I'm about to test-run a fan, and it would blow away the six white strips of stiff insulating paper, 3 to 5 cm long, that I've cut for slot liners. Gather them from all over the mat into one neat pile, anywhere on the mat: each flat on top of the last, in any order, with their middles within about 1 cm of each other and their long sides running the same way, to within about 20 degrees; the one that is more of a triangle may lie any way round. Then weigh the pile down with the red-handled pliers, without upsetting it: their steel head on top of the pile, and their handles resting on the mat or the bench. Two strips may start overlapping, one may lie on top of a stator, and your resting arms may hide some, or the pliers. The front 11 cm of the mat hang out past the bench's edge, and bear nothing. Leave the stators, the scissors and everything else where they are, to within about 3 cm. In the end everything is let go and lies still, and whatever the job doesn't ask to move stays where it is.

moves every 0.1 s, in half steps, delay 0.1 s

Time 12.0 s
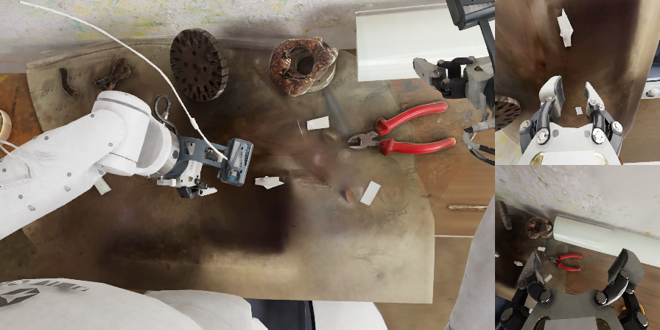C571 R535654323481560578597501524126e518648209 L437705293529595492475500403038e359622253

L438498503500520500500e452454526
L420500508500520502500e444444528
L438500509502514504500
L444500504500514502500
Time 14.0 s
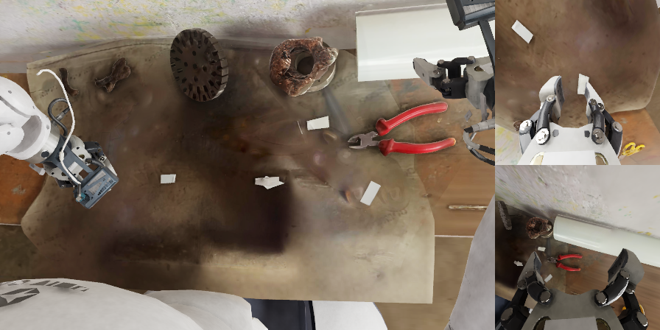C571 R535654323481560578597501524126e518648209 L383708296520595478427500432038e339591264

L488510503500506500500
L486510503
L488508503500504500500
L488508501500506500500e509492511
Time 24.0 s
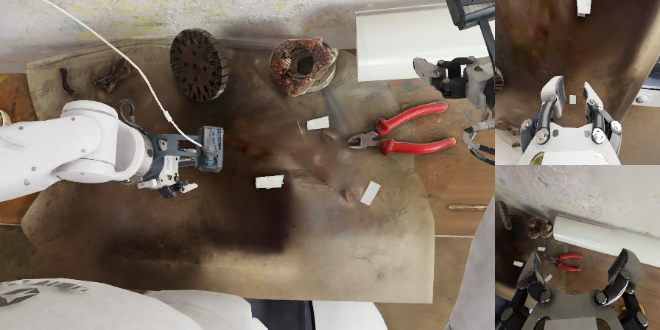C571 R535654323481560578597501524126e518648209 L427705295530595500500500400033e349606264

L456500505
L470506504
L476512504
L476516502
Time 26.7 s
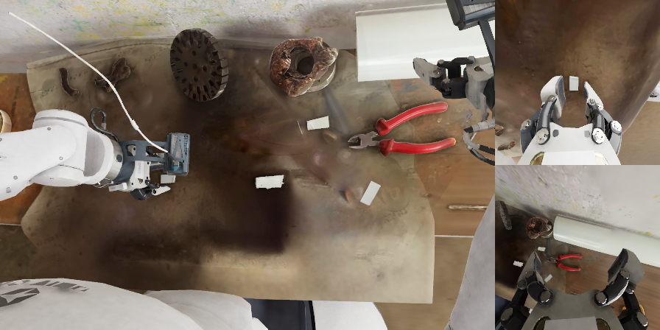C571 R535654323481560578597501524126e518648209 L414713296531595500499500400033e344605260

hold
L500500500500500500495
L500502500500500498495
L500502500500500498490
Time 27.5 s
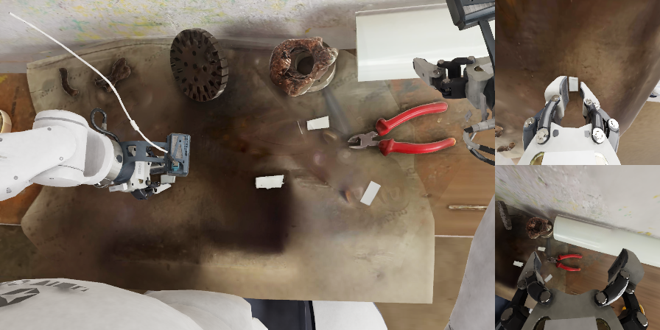C571 R535654323481560578597501524126e518648209 L414713295531595499499499400017e344605260

L498502502500500500492
L498502502500498500493
L496502502500498502495
L496502500500500502495
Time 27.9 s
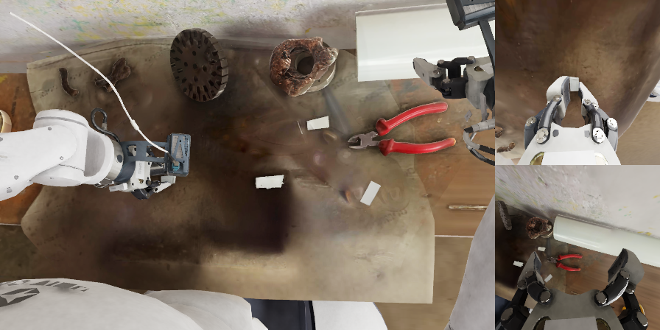C571 R535654323481560578597501524126e518648209 L414713295531595499499499400014e344605260

L496500500502500500505
L496500500
L500482500
L504462498
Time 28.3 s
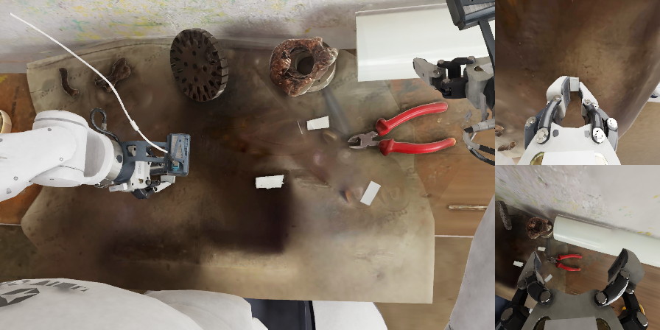C571 R535654323481560578597501524126e518648209 L414712295531595499499500400014e344605260

L534458502
L560464502
L568470497
L570482497
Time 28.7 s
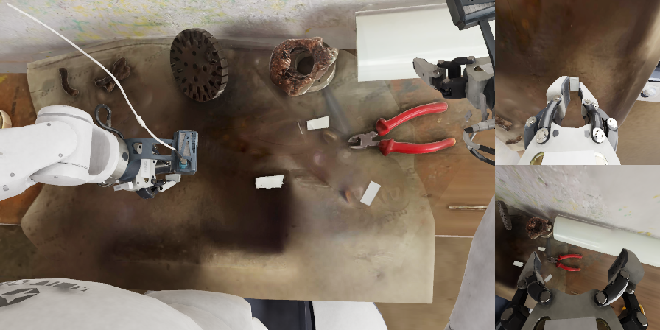C571 R535654323481560578597501524126e518648209 L422706294531595499499500400014e346605261

L574492499
L580494496
L576496498
L574496499e553532508
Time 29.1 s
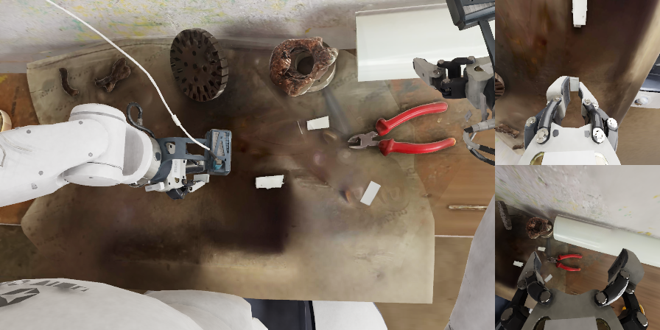C571 R535654323481560578597501524126e518648209 L437705293531595500499500400014e354609265

L574496497e555532506
L578498494498500500500
L572500495
L562498497
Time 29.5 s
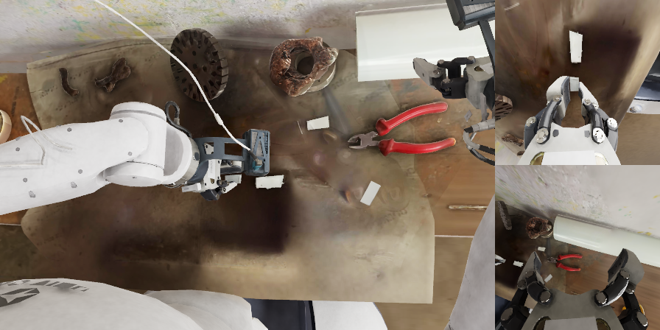C571 R535654323481560578597501524126e518648209 L452705292530595499498499400014e365614266

L546498501
L536504501
L528510502
L522512502
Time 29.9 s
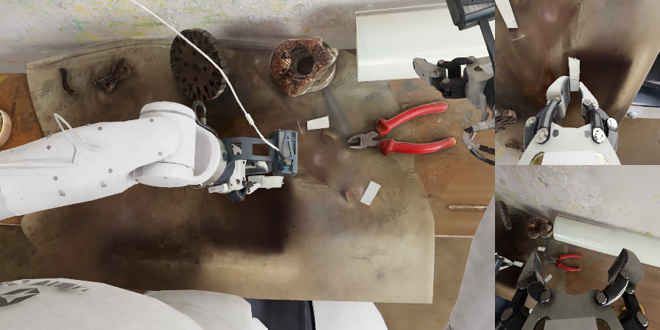C571 R535654323481560578597501524126e518648209 L460706292531595499498499400014e372616267

L518510499
L516508499
L514508499
L510506499
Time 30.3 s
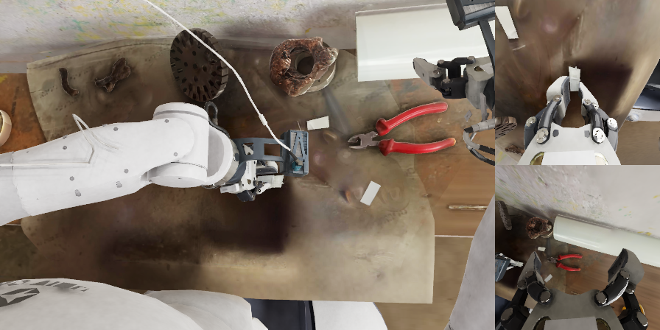C571 R535654323481560578597501524126e518648209 L463708292531595499498499400014e376617267

L504508498
L502512498
L500512500
L500506500
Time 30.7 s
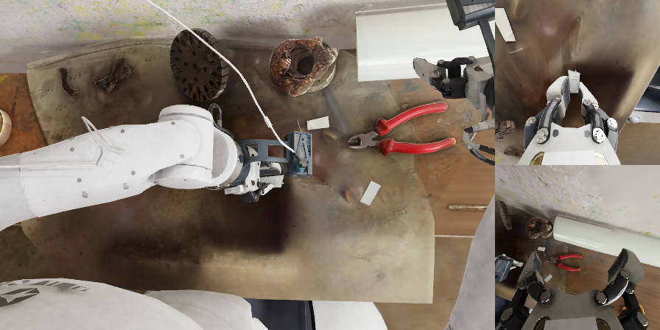C571 R535654323481560578597501524126e518648209 L463710291531595499499499400014e377618267

Le499508492
hold
hold
hold
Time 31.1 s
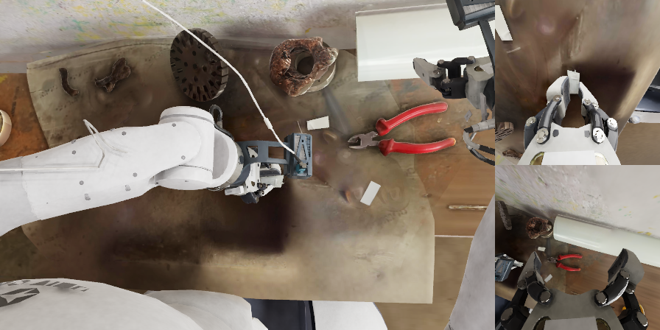C571 R535654323481560578597501524126e518648209 L463710291530595499498499400014e377619266

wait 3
L488496501
L476494502
L460498503
L458500503
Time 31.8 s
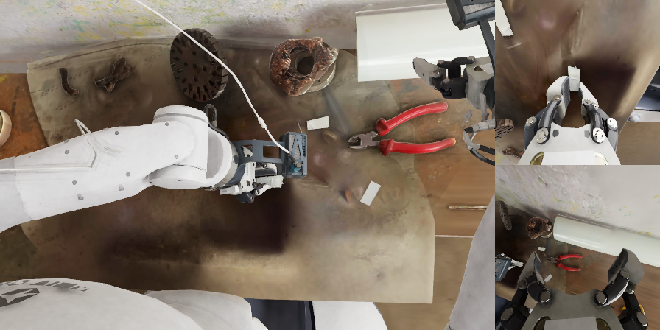C571 R535654323481560578597501524126e518648209 L459709292531595499498499400014e374618266

L462500501
L476500500
L482500499
L482500499
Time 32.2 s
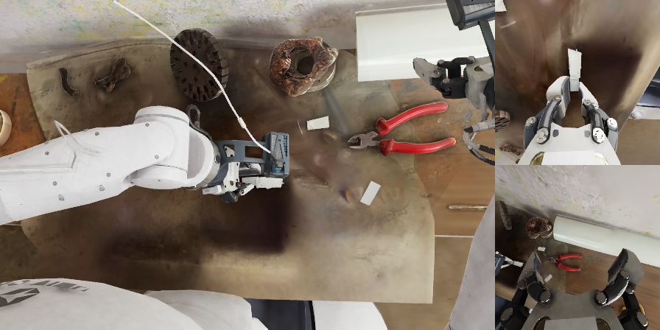C571 R535654323481560578597501524126e518648209 L454709292531595499498499400014e369617265

L480502499
L484502499
L490506499
L496510500
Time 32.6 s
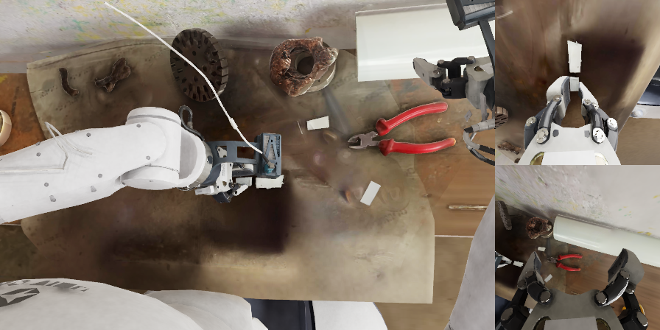C571 R535654323481560578597501524126e518648209 L452709292531595499499500400014e367617265

L500512500
L504512498
L504508498
L500504498
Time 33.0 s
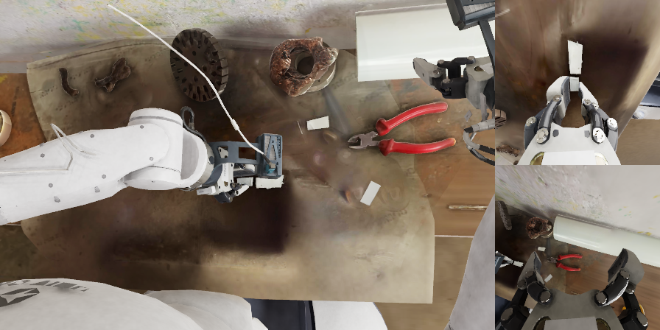C571 R535654323481560578597501524126e518648209 L452711292531595499499499400014e368617265

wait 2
L500504498
L502504500
L506504500
L508502499
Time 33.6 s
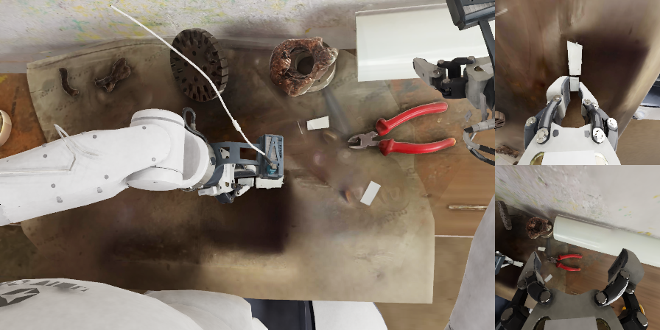C571 R535654323481560578597501524126e518648209 L453712292531595499499499400014e369618265

L508502499
L506502500
hold
hold
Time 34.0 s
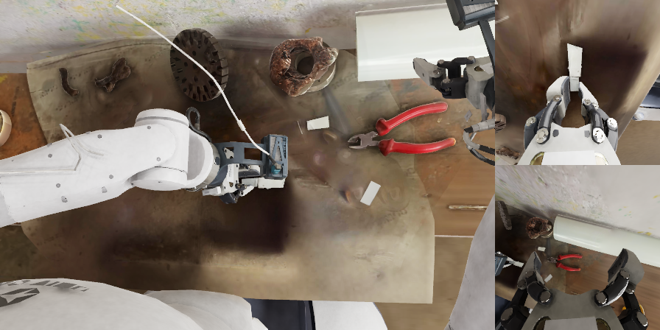C571 R535654323481560578597501524126e518648209 L454712292531595499498499400014e370618265

L494498500
L492496501
L492488501
L496484502
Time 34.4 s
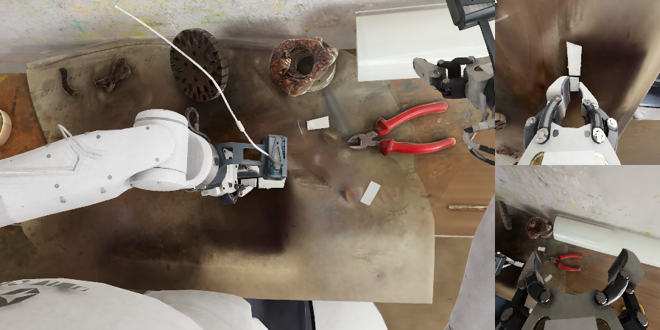C571 R535654323481560578597501524126e518648209 L453711291530595499498499400014e369618265

L508486503
L518490505
L530494502
L532496504
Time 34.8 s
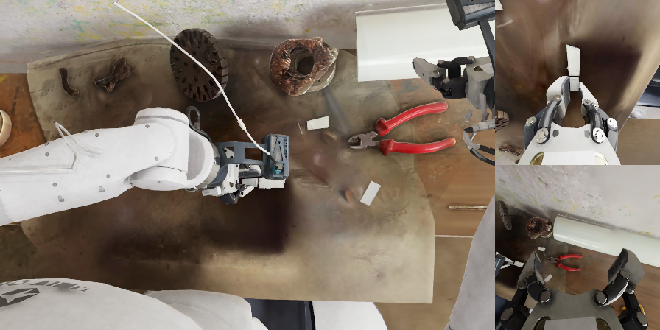C571 R535654323481560578597501524126e518648209 L456709291530595499498499400014e371618265

L528498502
L520498503
L514498503
L514500503
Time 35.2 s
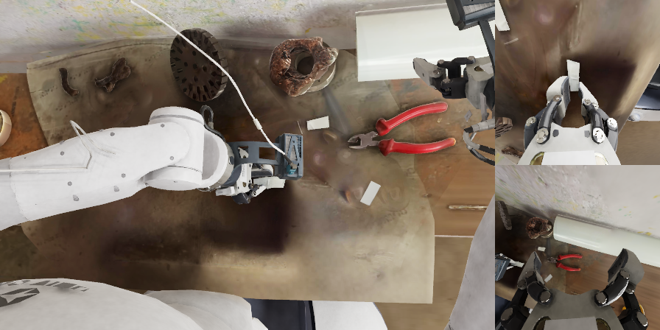C571 R535654323481560578597501524126e518648209 L460709291530595499498499400014e375618266

L516500503
L514500503
L510502503
L508502503
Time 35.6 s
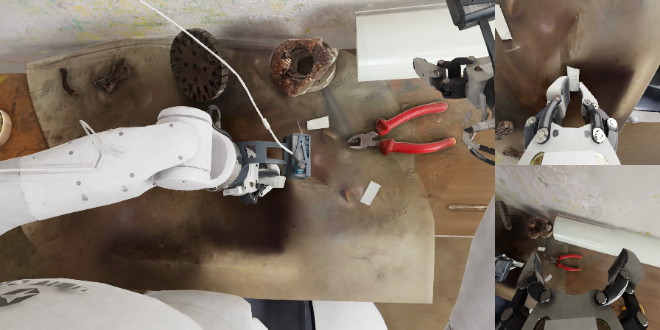C571 R535654323481560578597501524126e518648209 L463710291530595499498499400014e377619266

L504500502
hold
hold
hold
R490510499494484498460 L500500502500500500526
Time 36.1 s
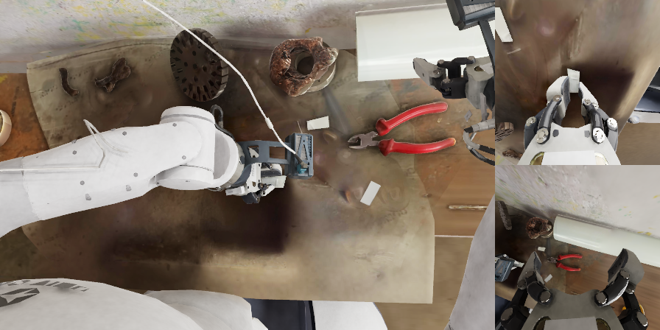C571 R535654323481560578597501524126e519647209 L464710291530595499499499400014e378619266

R480520497488470497460 L500498502500500500526
R470534498485466493460 L500478502500500500518
R458544497485464491460e584476498 L500456502
R456544495487468493460e586472494 L486438505502500502500
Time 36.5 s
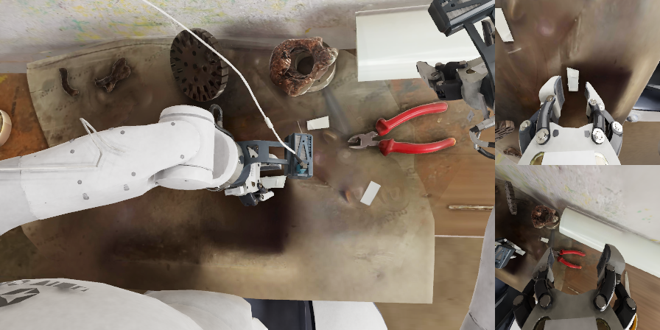C571 R529659322465566566589501545069e527645211 L463706291530595498498499400039e376618267

R465546491487472491469 L472432506502500506500
R463542493489474493485 L469434508500500506500
R466534496491476493495e549476512 L457450509500500504500
R466532496492476495500e559470514 L439466510502500506500
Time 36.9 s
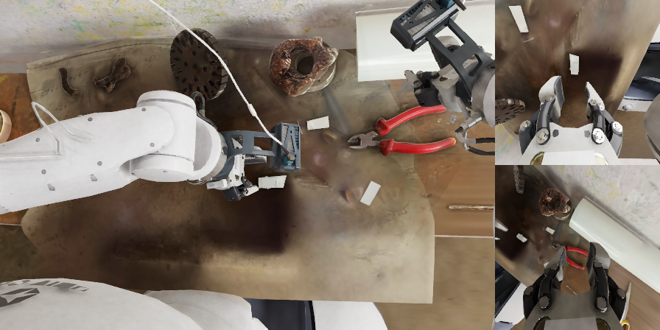C571 R521667321458573554579501561038e538642212 L457694292526597499498499400039e369614268

R469536494489476493500 L428476509501500508500
R480526497494484494500 L456482507e465494491
R478522500496484494500e533478516 L455484509500498504500e465492489
R474528498495480492500e542472521 L440484504500498504500
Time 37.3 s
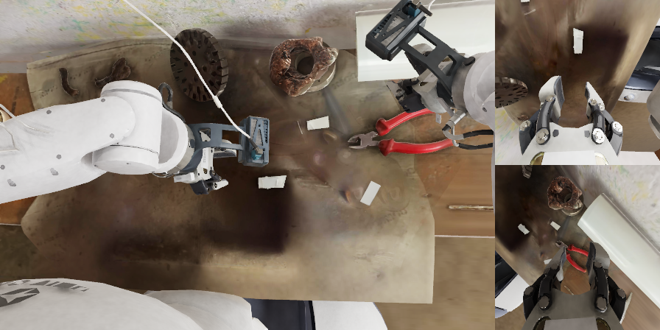C571 R516673321454576545570501571038e545638216 L446691293522598499499499400039e360611267

R469536494491476491500 L426484507500500506500
R478524496494484494500 L452488505
R480520499496486494500e520482523 L452486507500500504500
R474526498495480492500e522480528 L438482507500500506500
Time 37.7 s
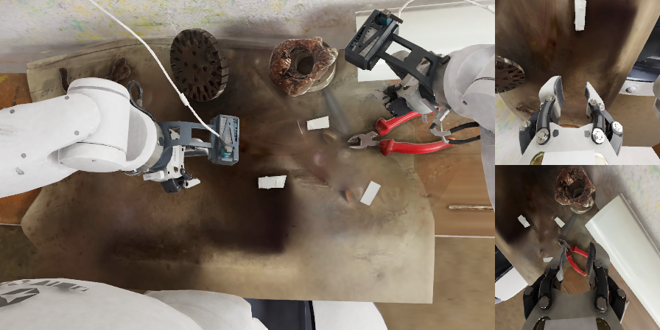C571 R511678320452580536561501579038e549634220 L434688293519598499498499400039e352607265

R469534494493476490500 L425482512501498508500
R478522498498484494500 L452486507
R476522500498484494500 L452486507500500504500
R472528498495480492500e508484533 L440484506500500504500
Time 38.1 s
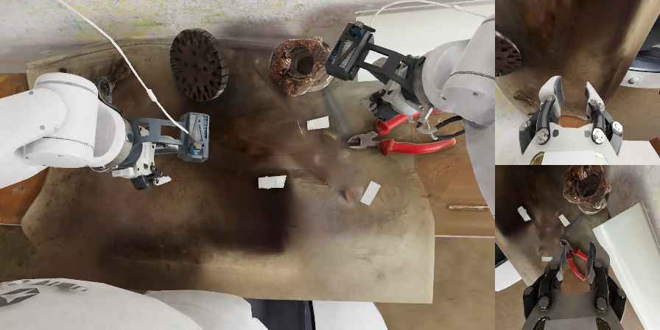C571 R506684319453584527549500587038e550632226 L422686295515599499498499400039e345603263

R464532497495478492500e509480539 L425482512502500506500
R484522497497484492500 L450486508
R480522497497484492500 L452486507500500504500
R472528498497480492500 L440484506500500506500
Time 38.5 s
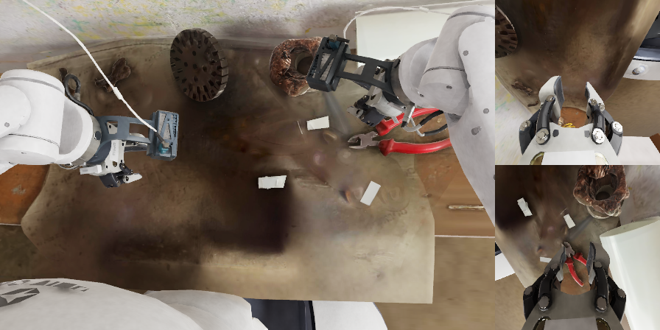C571 R502689318454587519538500593038e550630232 L411683296512599499498499400039e338598259

R462532497495476492500e493486541 L427482511501498508500
R476520500498486494500e508476533 L450486508
R484522499499484490500 L452486507500500504500
R476532496499478488500 L440484506500500506500
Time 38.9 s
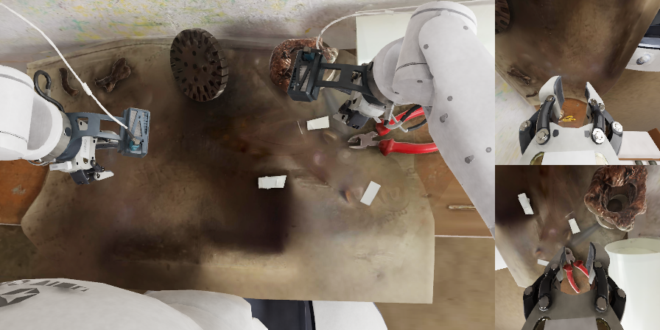C571 R496694318457590512525499597038e548629238 L399681297508600499498499400039e333593256

R462534495497476490500 L430482509501498508500
R462536497497474490500e483482547 L446484508501500508500
R468536498499474490500e494468555 L462488507500500506500
R480532497499478488500 L474492504500500504500
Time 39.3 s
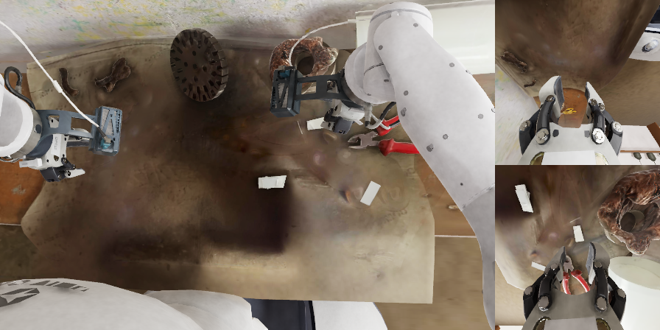C571 R488701317462592503507499600038e545627245 L388678298502600499499499400039e329590253

R488522499499486492500 L482494503
R488518501500488494500 L492496503
R494520500500488494500e496478528 L498498502
R494518500500488494500 Le500488506
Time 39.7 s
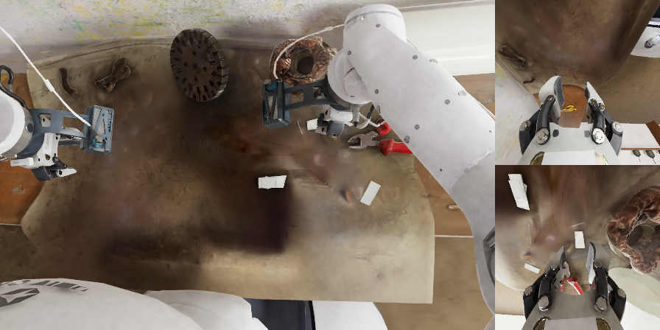C571 R486706317466594499498500600038e543624251 L386678298501600499499499400039e328588253

R500516500502490494500 Le501488508
R496514500502492496500 L496500500
R496512498500492496500e498480522
R494512498500492496500e496476526
